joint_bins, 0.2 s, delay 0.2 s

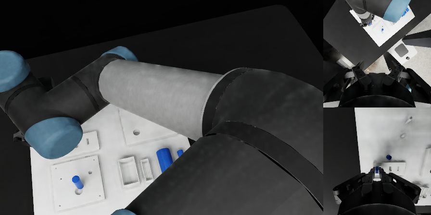R joints -154 -55 93 -128 -90 29, 529 152 42, 0 0 -100, -5 -100 0, 14. L joints -205 -117 116 -88 -89 18, 326 249 324, 1 1 -100, -69 -73 -2, 85. Camera 149 6 757, 48 -16 -86, -30 -95 1

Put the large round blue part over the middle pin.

128 128 128 128 128 128 144 128 128 128 128 128 128 255
